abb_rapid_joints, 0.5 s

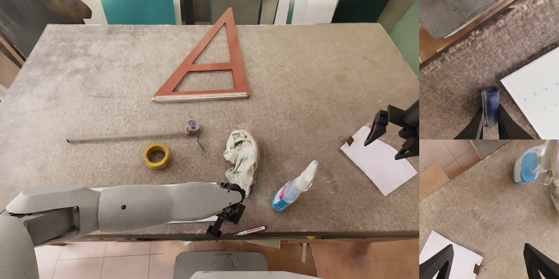R joints -53 -84 61 118 -7 25 90, 394 -364 345, -21 14 -97, 53 85 1, 71. L joints 41 34 -93 -108 -61 -37 71, 302 4 13, 0 0 -100, 50 87 0, 14. Torso joints -226. Base. Head 0 61. Camera 162 61 796, 49 0 -87, 0 -100 0
T_ROB_R: MoveAbsJ [-53.2,-84.2,61.1,118.4,-6.8,25.3,90.3], vmax, fine, tool0;
T_ROB_R: g_MoveTo 70.6;
T_ROB_L: MoveAbsJ [40.5,34.5,-93.0,-107.6,-61.4,-37.3,71.5], vmax, fine, tool0;
T_ROB_L: g_MoveTo 13.6;
Set_torso [-226.4];
Set_base [0.0,0.0,0.0];
Set_head [0.0,60.7];

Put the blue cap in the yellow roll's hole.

T_ROB_R: g_MoveTo 71.6;
T_ROB_L: MoveAbsJ [41.8,35.0,-92.0,-112.1,-55.8,-36.7,76.6], vmax, fine, tool0;
T_ROB_L: g_MoveTo 0.0;
